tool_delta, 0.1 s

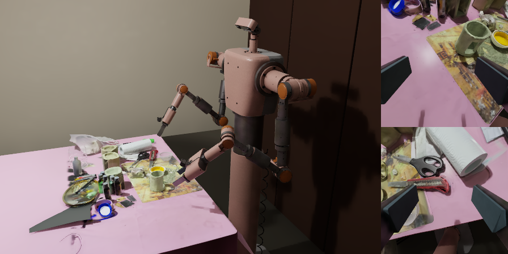R -178 780 2026, -48 84 -26, -4 28 96, 66. L -53 773 1468, -70 67 24, 20 -15 97, 78. Camera 892, 0 34 94, 100 0 0

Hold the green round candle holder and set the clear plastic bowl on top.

R482471502501483512485 L503523520491520511499
